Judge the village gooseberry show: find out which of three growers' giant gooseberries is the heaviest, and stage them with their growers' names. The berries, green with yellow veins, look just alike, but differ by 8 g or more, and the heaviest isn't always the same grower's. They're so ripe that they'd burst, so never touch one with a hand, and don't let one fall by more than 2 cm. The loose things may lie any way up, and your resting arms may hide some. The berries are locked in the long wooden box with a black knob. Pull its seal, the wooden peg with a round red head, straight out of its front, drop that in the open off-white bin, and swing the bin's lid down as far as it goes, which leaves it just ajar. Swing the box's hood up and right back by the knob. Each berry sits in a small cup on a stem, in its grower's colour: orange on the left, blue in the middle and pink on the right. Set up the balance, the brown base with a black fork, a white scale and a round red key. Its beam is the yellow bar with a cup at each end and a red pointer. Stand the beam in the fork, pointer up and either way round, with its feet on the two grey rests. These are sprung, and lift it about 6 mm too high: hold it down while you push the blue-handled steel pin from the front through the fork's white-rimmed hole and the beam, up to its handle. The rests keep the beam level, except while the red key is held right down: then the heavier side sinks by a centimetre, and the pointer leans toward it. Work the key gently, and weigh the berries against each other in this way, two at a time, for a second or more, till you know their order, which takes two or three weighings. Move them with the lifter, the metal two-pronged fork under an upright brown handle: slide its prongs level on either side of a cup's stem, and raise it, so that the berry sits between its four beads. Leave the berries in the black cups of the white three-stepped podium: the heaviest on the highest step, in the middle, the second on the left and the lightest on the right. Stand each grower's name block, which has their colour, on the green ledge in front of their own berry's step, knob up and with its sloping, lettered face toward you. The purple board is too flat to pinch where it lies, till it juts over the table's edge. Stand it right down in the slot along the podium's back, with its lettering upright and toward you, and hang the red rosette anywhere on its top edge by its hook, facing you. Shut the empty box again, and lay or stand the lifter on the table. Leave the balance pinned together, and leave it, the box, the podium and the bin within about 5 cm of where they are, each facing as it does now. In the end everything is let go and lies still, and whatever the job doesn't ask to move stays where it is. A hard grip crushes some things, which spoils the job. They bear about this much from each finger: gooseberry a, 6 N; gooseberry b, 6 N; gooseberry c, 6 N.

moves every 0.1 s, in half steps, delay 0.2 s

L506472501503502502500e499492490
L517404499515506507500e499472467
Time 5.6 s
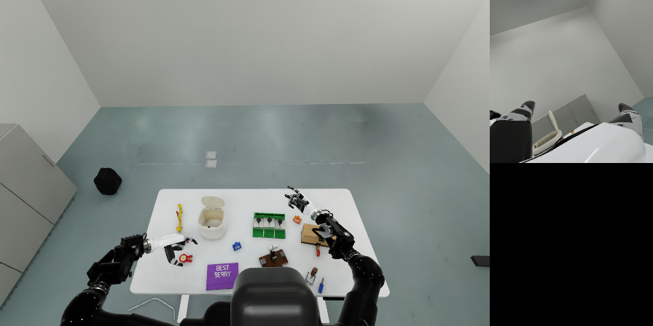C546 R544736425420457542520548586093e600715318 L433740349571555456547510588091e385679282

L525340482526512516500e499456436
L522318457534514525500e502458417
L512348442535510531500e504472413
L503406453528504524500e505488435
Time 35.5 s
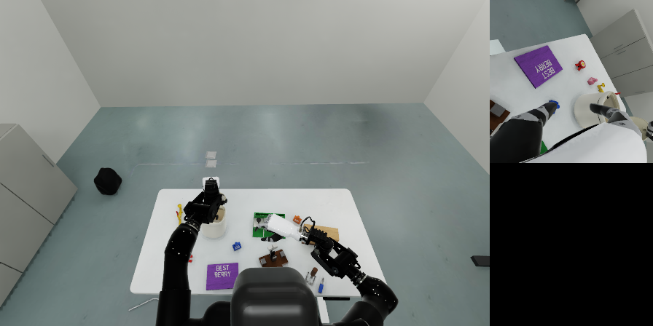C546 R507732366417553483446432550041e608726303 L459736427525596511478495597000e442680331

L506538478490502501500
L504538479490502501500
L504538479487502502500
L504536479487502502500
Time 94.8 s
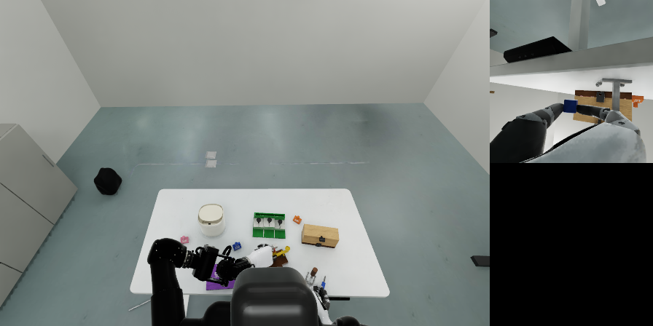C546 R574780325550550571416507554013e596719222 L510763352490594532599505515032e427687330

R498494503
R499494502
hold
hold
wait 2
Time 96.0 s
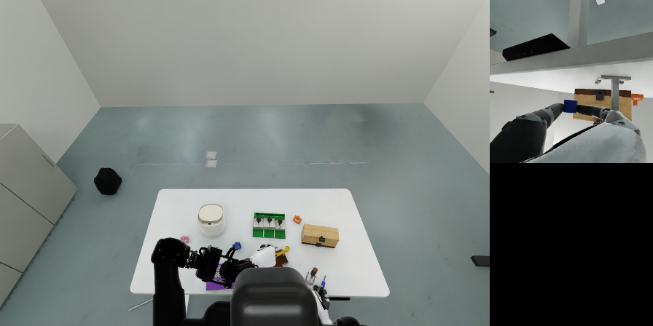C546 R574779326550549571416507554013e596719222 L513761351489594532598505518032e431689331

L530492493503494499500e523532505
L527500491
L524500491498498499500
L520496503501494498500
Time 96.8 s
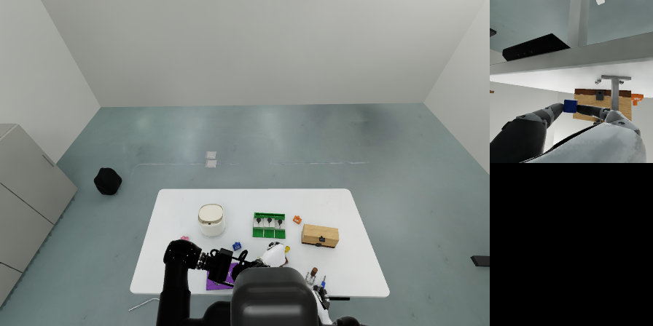C546 R574779326550549571416507554013e596718222 L522758352489593534597502525031e438696332

L513500506500496500500
L511498505
L510498506501498498500e506518499
L509498505501496498500e502520497
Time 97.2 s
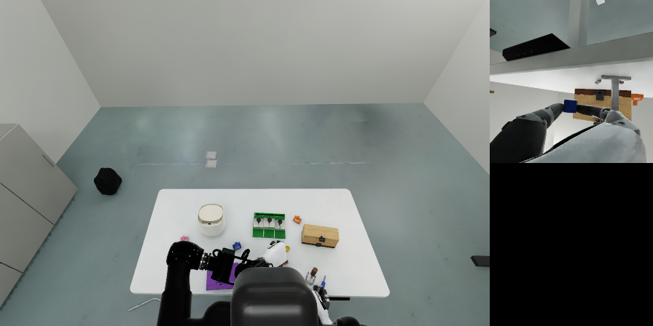C546 R574779326550549571416507554013e596718222 L524758353488594533596502528031e440698332

L504506500
L508500502499498497500
L503500502
L503500502
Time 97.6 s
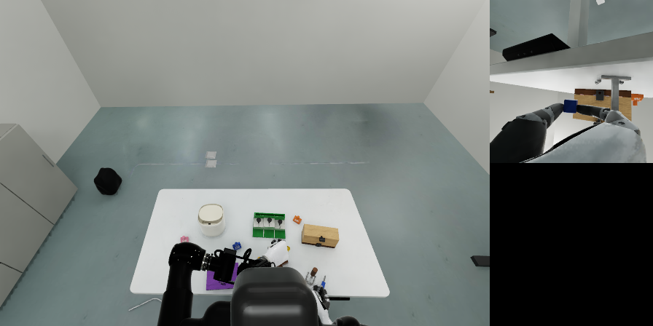C546 R574779326550549571416507554013e596718222 L526757354488593534595501530031e441700331

L504500505500498500500
L505500508
L505500508499498497500
L505498508e501514498
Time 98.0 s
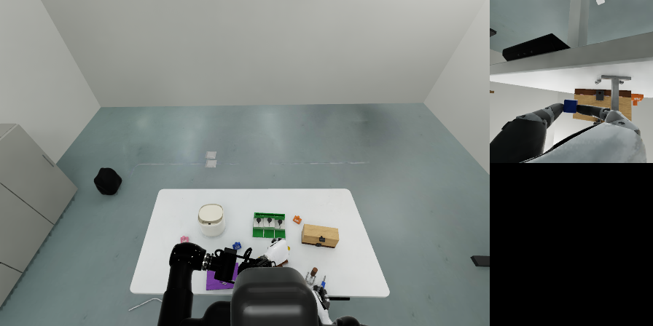C546 R574779326550549571416507554013e596718222 L526757356488593534595501531031e441701331

L503500507500496500500e502514497
L501506503
L505502503499498497500
L502500504
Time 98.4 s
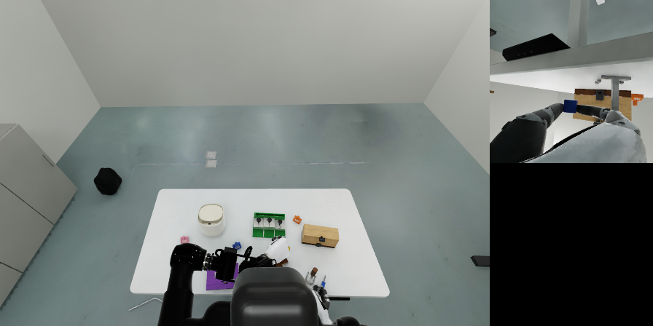C546 R574779326550549571416507554013e596718222 L527757357488593533594500533031e442702331

hold
hold
hold
hold
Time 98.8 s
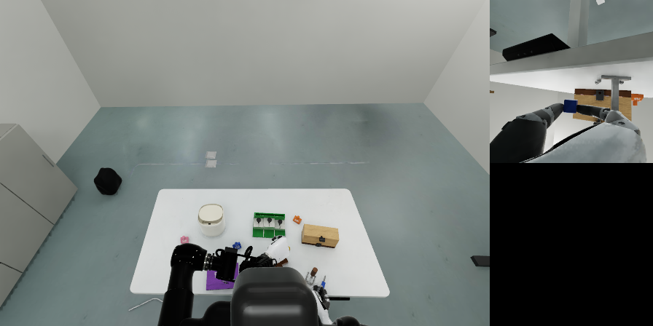C546 R574779326550549571416507554013e596718222 L527757358489594533594499534031e442702331

L500508504
L500514504
L498516503
L499514502
L499514502
L500514500
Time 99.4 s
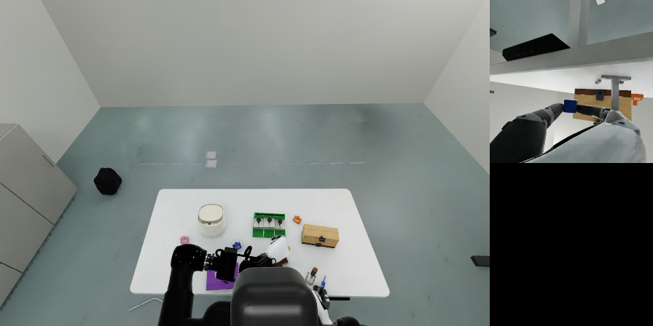C546 R574779326550549571416507554013e596718222 L527759359489594534594498534031e442703331

L500512500
L500510500
L500510500
L500510500e499514497
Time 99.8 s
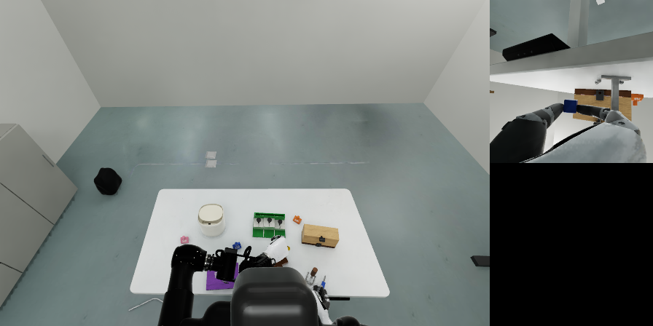C546 R574779326550549571416507554013e596718222 L527761360489594533594498534031e442704331

L501510498e499514497
L499512497
L500510500
L500508500
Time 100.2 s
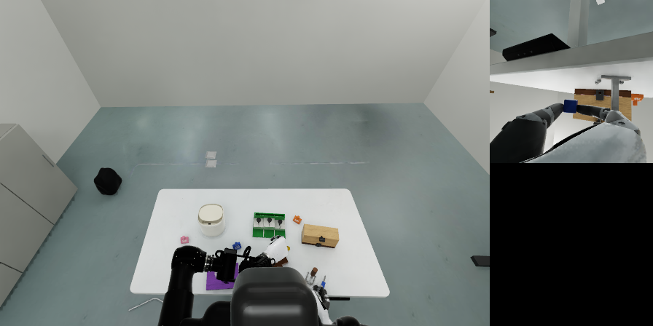C546 R574779326550549571416507554013e596718222 L527762360489594534594498534031e441706330

L499506497499500502471
L501504498499500502471
L501502498500500500494
L501502498500500500494
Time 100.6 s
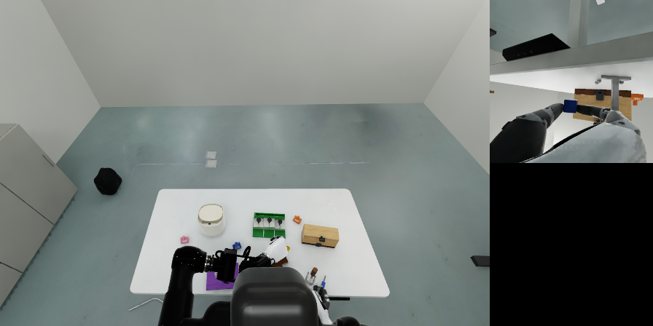C546 R574779326550549571416507554013e596718222 L526763361489594533594499534009e441706330

L500502496500500500494
L500504496
L499508497
L499510497
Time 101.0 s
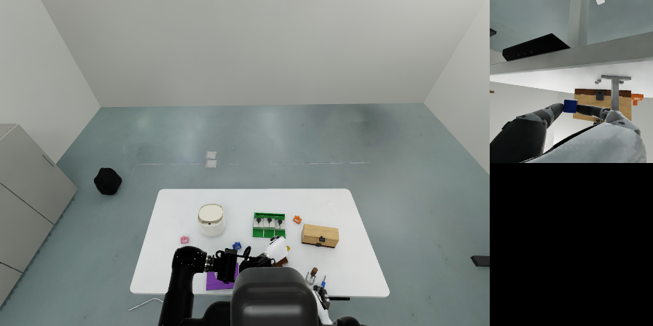C546 R574779326550549571416507554013e596718222 L526764361489594534594499535009e442706330

L498510499
L498506499
L498504499
hold
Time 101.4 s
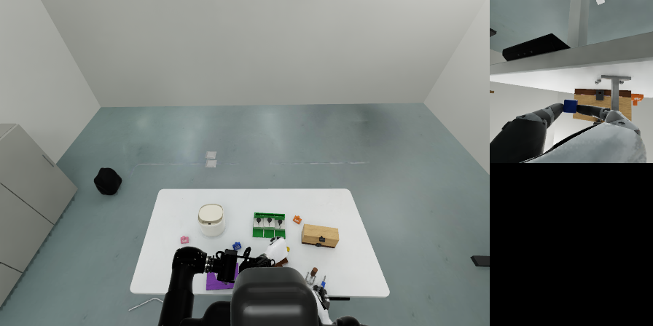C546 R574779326550549571416507554013e596718222 L526765360489594534594499534009e442707330

hold
R494492494502496501490
R489484487501494503490
R478468470500486504490
R470454458501478506490
R459450452501470506490
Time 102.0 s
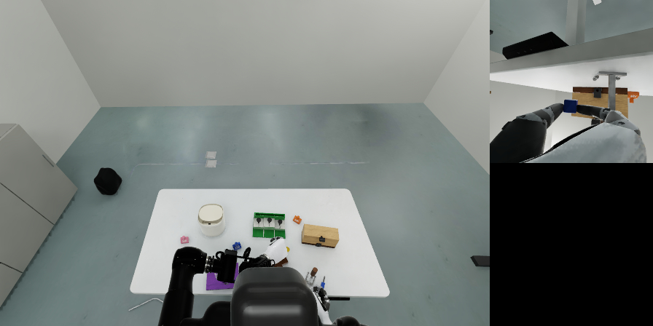C546 R571775323545550574413504550013e598713221 L526765360489594533594499534009e441707330

R452446452500468507490e525422501
R445454467500466504490e523442509
R446466481501466503490
R440482506502464501490
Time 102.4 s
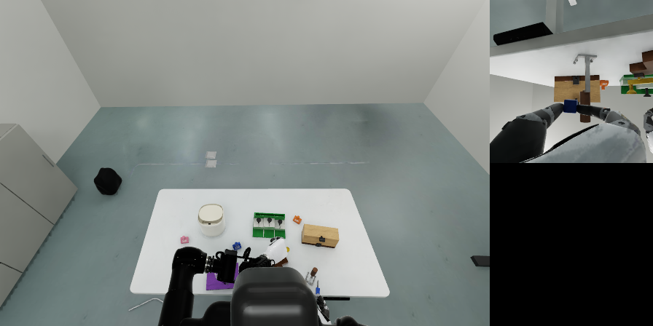C546 R563765315527550582405500532013e604702222 L526765360489594533594499534009e441707330

R436494524501464498490
R461496521504478498490
R468502530504484498490
R456516541502478497490e503566523
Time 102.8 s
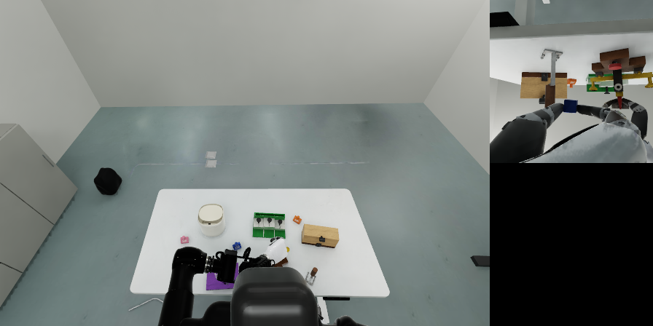C546 R551762316506549587400499508013e609703228 L526765360489594533594499534009e441707330

R458512545504480498490e500568526
R465518549503484495490
R463526552503482495490
R466522552503484495490
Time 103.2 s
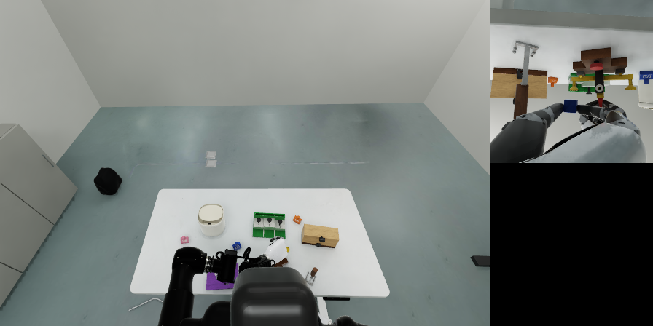C546 R542765324495550587400502493013e610714233 L526765360489594533594499534009e441707330

R481514535502492497490
R483510527503494499490
R482518526499492497490
R483516527499494497490
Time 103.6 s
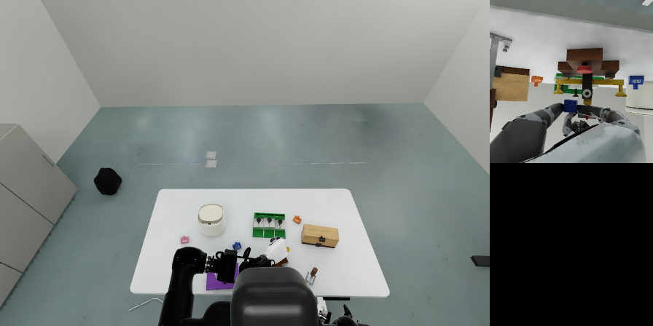C546 R536768331488548587401504484013e610725240 L526765360489594533594499534009e441707330

R488512523501496498490
R491512518501496498490e511510532
R492510514e513504532
R495510511499496497490
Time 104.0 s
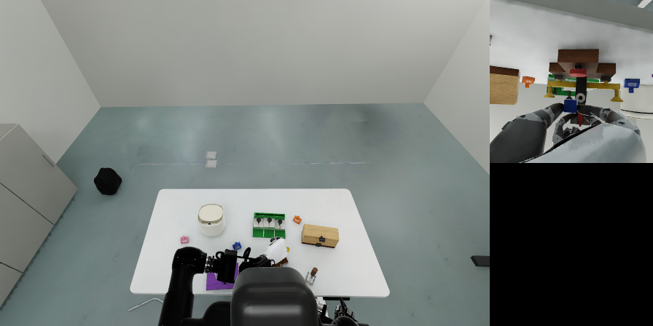C546 R533771336485548586402505480013e610729246 L526765360489594533594499534009e441707330

R495512511
R495512511499496497490
R493510512
R498508508
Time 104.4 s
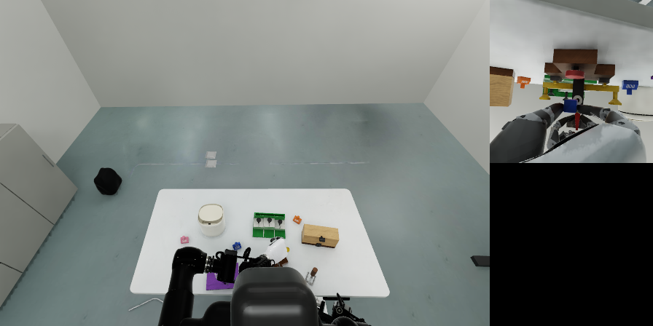C546 R532772338483548586403506478013e611731250 L526765360489594533594499534009e441707330

R501506503e505498510
R502506501e506496509
R503506502
R502506501
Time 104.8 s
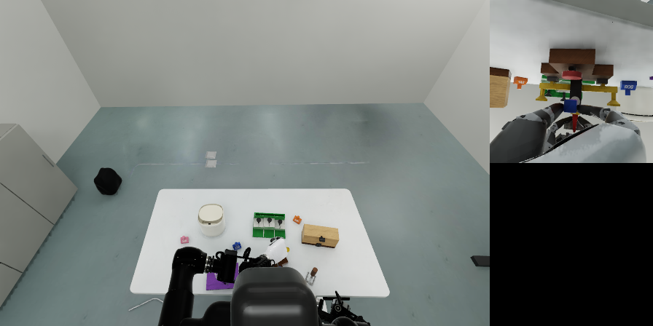C546 R531772339483548586403506477013e611731252 L526765360489594533594499534009e441707330

R502506501
hold
hold
hold
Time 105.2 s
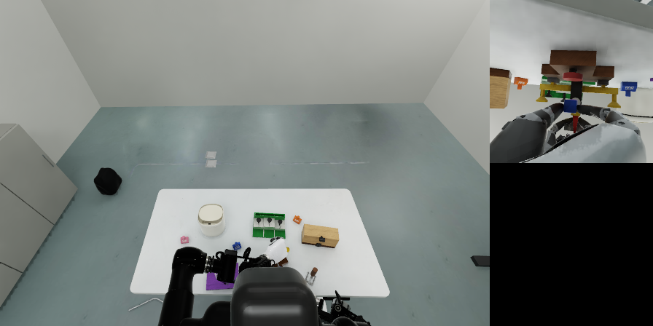C546 R531773339483548586403507477013e612731252 L526765360489594533594499534009e441707330

hold
R501500503 L500498500
R500500504 L503496499
R496500507 L503496499
R496500507 L502496501
R496498507500498500490e508498517 L502496501
R496500507e510496518 L503496499
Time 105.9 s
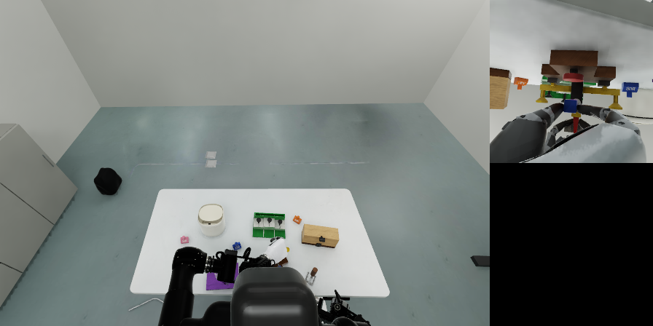C546 R531773340484548586403507478013e612732253 L526765360489594533594499535009e442707330

R500500507 L503496499
R499500506
hold
hold
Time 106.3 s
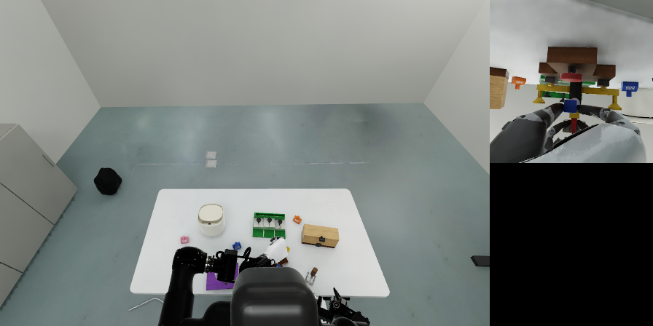C546 R530773341483548586403507477013e612732256 L526765360489594533594499534009e442707330

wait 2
R499500502
R501498503
R499498506
R496498510
R495498511
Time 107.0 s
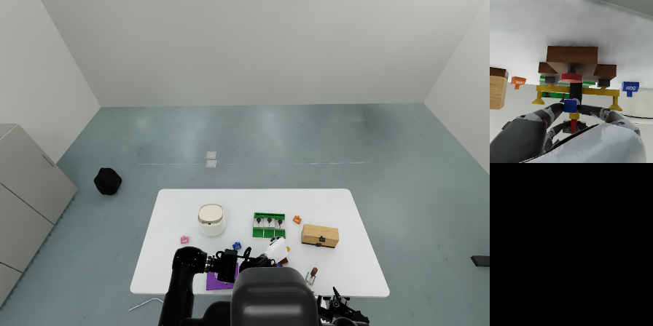C546 R530773342483549586403507477013e612733256 L526765360489594534594499534009e442707330

R494500513503498499490
R493500515e504502521
R495498516e504502521
R498500511
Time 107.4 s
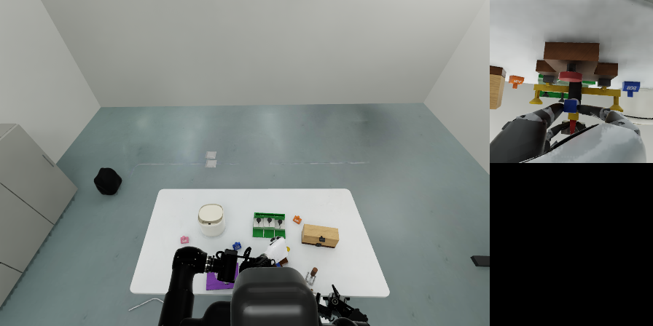C546 R529773345482548586403507476013e612734259 L526765360489594534594499534009e442707330

R498500511
R497500512
R498500511
R499500509
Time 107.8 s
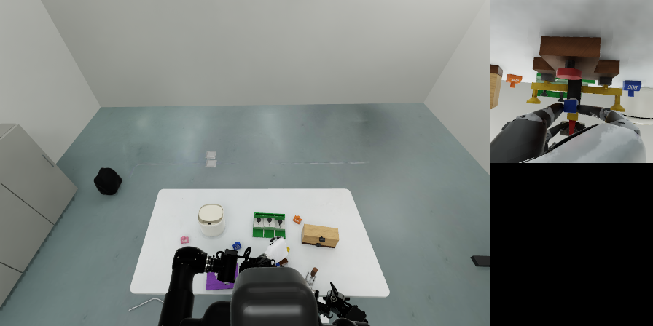C546 R528773347482548586403507476013e612734261 L526765360489594533594499534009e442707330

R500500504
hold
hold
hold
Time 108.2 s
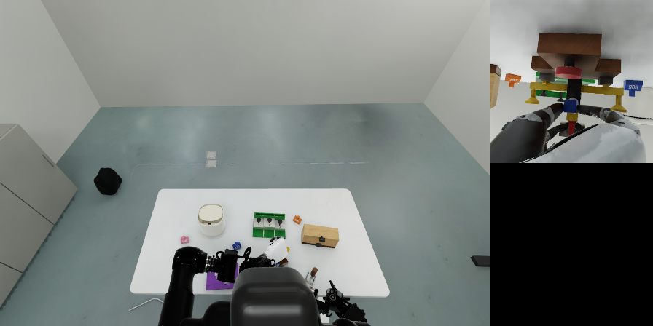C546 R528773347482548586403507476013e611735262 L526765360489594533594499534009e442707330

L500500500500500500515
L500500500500500500515
L500500500500500500509
L495502504
L495502504
L495502504
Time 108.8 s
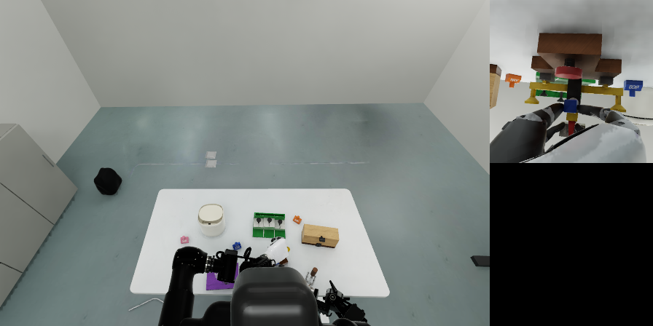C546 R528773348482548586403508476013e611735262 L527764360489594533594499534016e442707330

L495502504
L496502502
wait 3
L501492498
L502484497
L504474493
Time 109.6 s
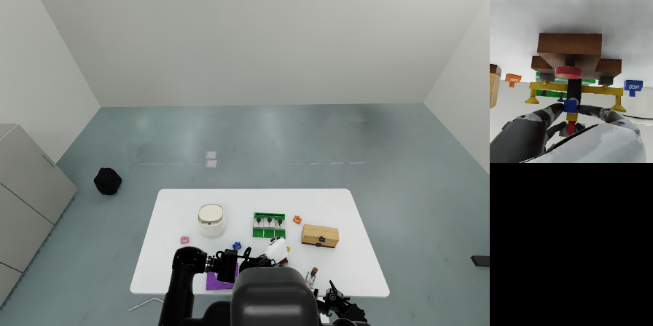C546 R528773348482548586403508476013e611735262 L526764360488594533594500535016e442706330

L504470493
L504470493
L503480495
L503482495
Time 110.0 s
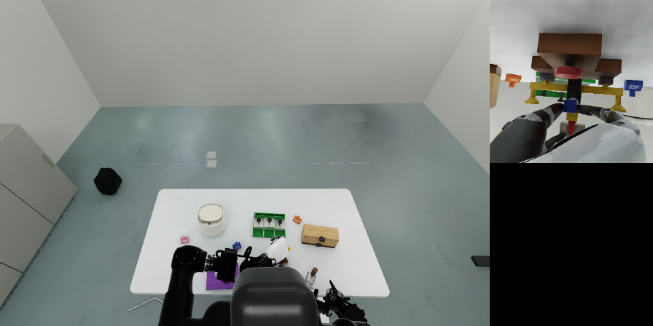C546 R528773348482548586403508476014e611735262 L527759359488594533594499535016e442705330

L503480495
L505486496
L501494498
L501498498
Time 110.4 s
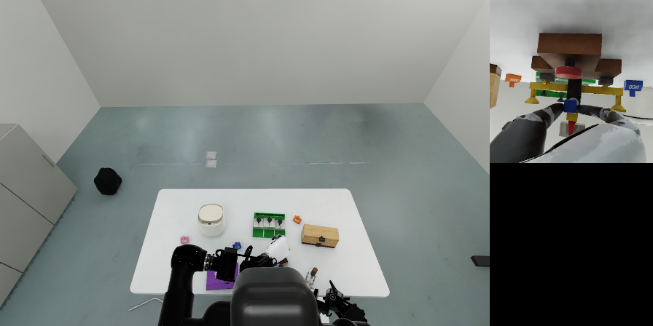C546 R528773348482548586403508476013e611735262 L527756358488594533594499535016e442704331

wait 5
R500500504
R499500506
R496500510
R496500514
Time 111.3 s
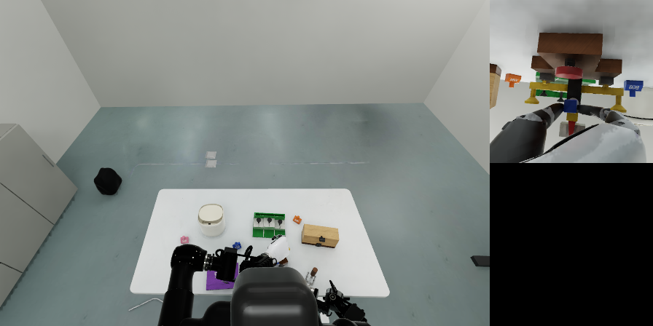C546 R528773348482548586403508476013e611735262 L527756358489594533594499534016e442704331

R496500510
R499500506
R499500506
R499500506499500502517e504496512
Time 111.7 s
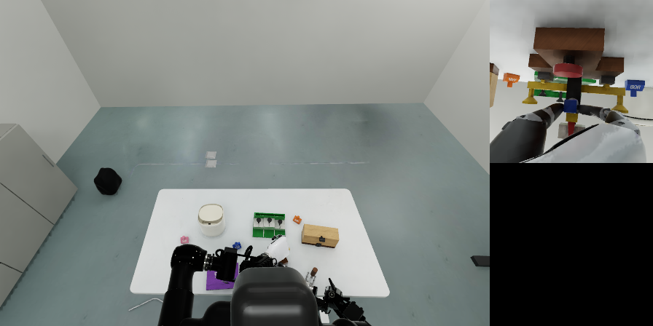C546 R527773350482548586403508476014e611736264 L527756358489594533594499534016e442704331

R498500503499500502517e505494510
R500500500500500500512
R498500496500500500505
hold
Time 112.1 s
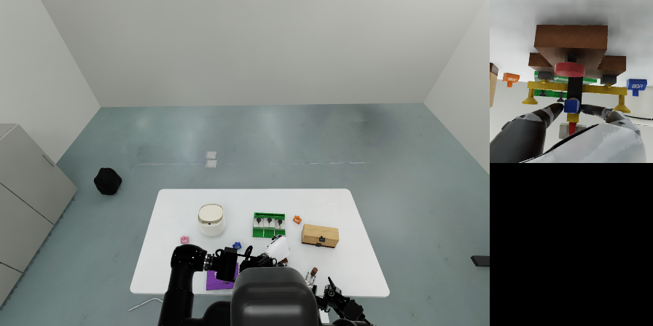C546 R527773351483548586403507476022e611736265 L527756358489594533594499534016e442704331

R496500495
R498498496
hold
hold
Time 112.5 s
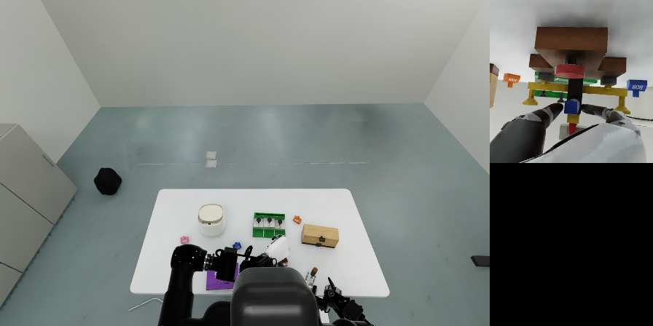C546 R527773351483548586403507476022e611736265 L527756358489594533594499534016e442704331

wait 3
R500494496
R501488491
R506476483
R509468477
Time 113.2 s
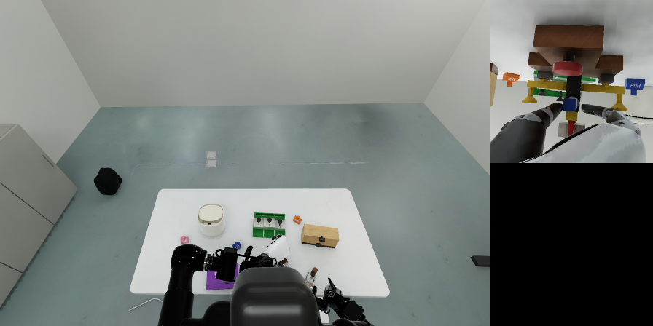C546 R527772350482548586403507476022e612735264 L527756358489594533594499534016e442704331

R507474481
R506484487
R503492495
hold
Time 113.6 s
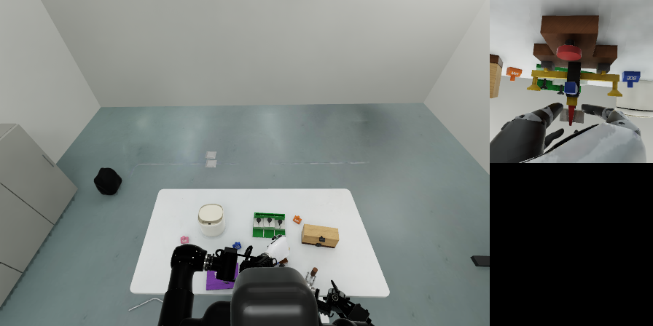C546 R528766345482548586403507476022e614732262 L527756358489594533594499534016e442704331

hold
hold
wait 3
L500488500500500500518
L500476500500500500518
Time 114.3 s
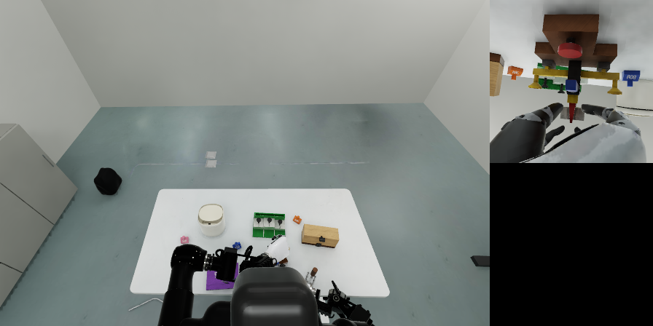C546 R528766345482548586403507476022e615731261 L527756358489594533594499534016e442703331

L499472502500500500510
L497480501
L497478501499500502527
L497474501499500502526
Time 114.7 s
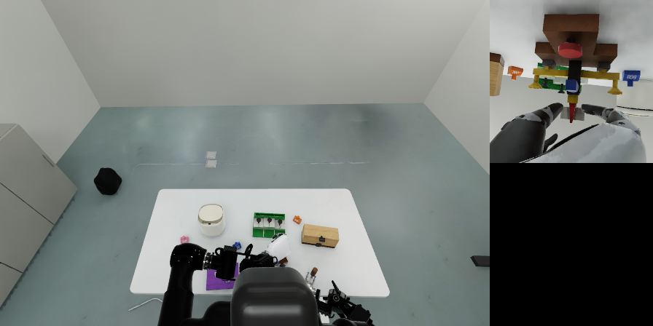C546 R528766345482548586403507476022e615731261 L528751358490594533594498534032e442701331

L498472503502500501513
L496474502e500464504
L497472501e500460504
L499462509
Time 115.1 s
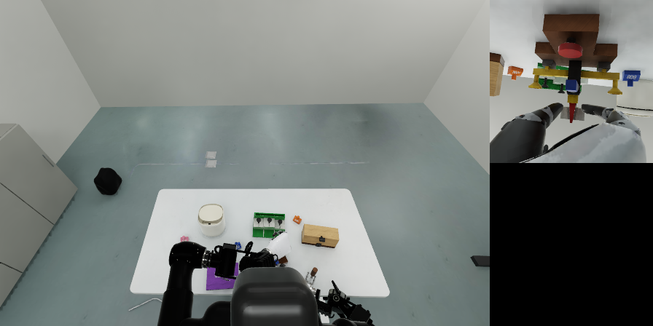C546 R528766345482548586403507476023e615731261 L527747357489594532594500534055e442698332

L497468505
L496480502
L497480501500500500505e500466500
L497474501500500500505e500458500
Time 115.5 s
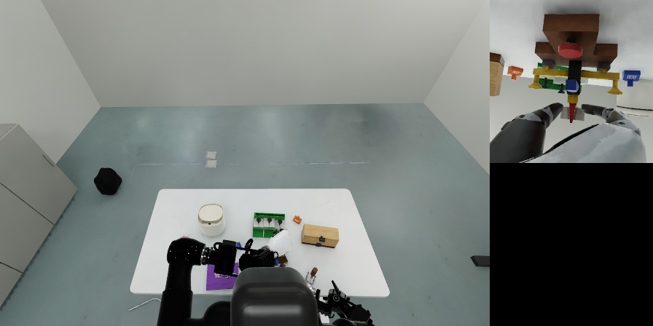C546 R528766345482548586403507476023e615731261 L528740358489594533594499534055e442691332

L499462509
L499474506
L496490502
Le501486498
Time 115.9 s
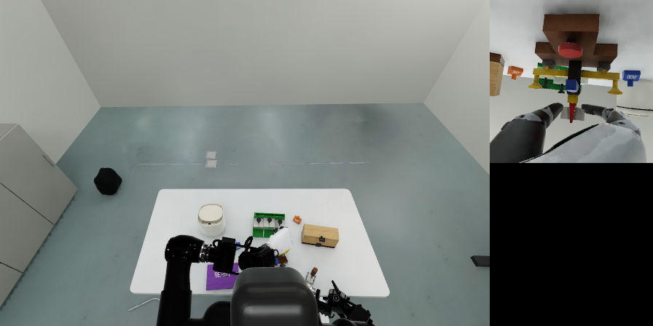C546 R528766345482548586403507476023e615731261 L528735358490594533594498534057e442686332

Le503488499
L500496504
hold
hold
